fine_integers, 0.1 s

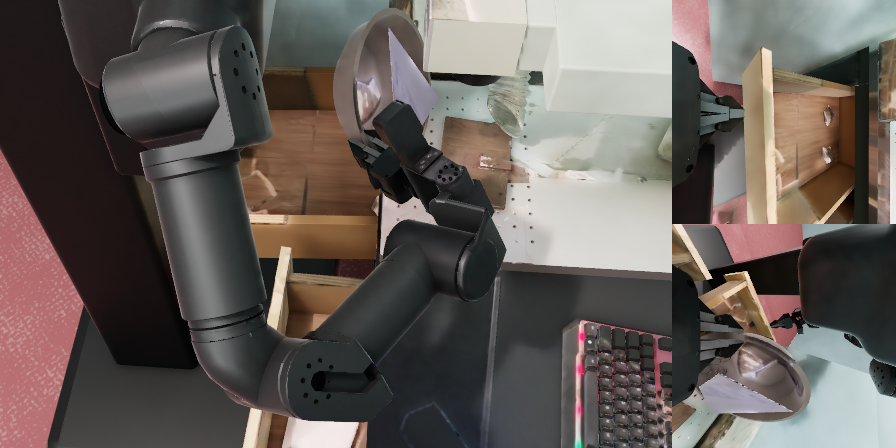R 177 -10 113, -61 69 -40, 66 71 22, 10. L -126 247 -114, 64 0 -77, -1 -100 0, 0. Camera 191 -758 1047, -4 55 -84, 100 7 0
17692,-1048,11287,-6079,-19623,-6997,981,-12590,24718,-11378,29502,-80,10715,0

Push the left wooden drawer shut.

18137,-1765,9773,-5242,-18629,-7492,0,-12597,24699,-11359,29505,-94,10723,0
